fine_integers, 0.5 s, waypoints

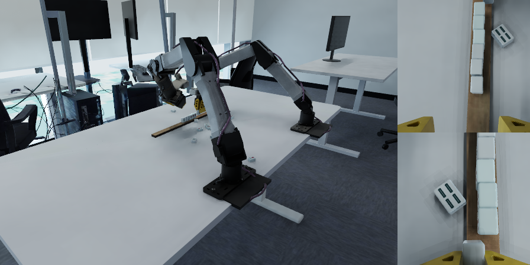R 443 -65 44, -4 60 -80, 100 4 -1, 12. L 449 86 106, 14 -61 -78, -99 -9 -11, 38. Camera -396 932 476, 60 -70 -39, -76 -65 0
44299,-6523,4360,-18080,-18770,-5889,1152,44886,8558,10563,19323,-18333,7746,3768

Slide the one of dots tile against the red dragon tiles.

45094,-6123,3463,-18354,-18863,-5978,480,44710,8610,10368,19302,-18344,7630,3840
